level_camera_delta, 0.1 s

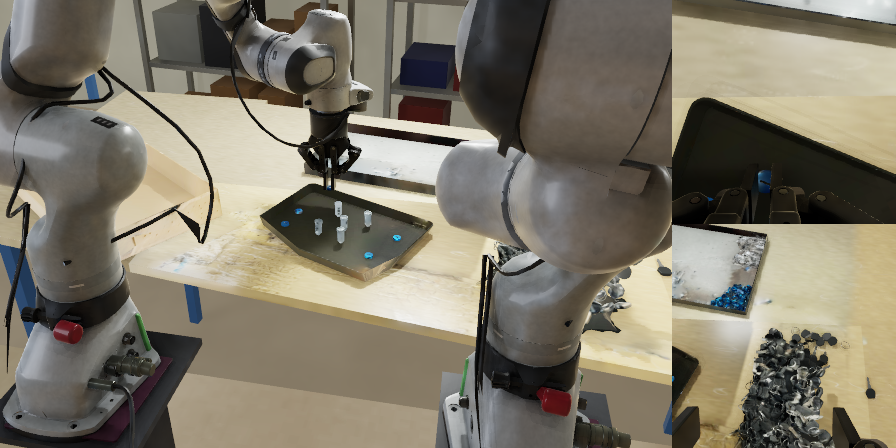R 358 284 947, 11 87 48, 98 -3 -17, 88. L -16 629 1219, 0 100 3, 98 0 -21, 12. Camera 684, 0 51 86, 100 0 0

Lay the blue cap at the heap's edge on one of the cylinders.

L518491453496499500488
